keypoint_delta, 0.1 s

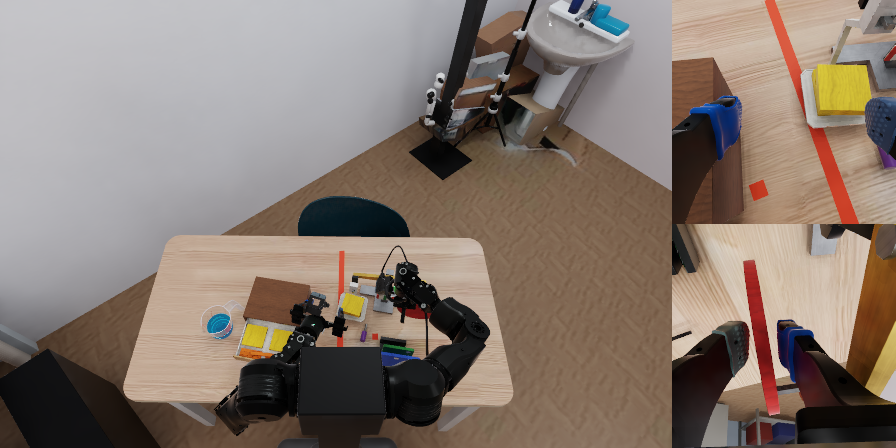R 200 1116 496, 23 97 7, 21 -12 97, 21. L -43 1125 483, 26 56 79, 95 -1 -31, 82. Camera 1279, -1 82 57, 100 1 0

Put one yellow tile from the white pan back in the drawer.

R495476499497501500499499508 L500500500496500502505500499
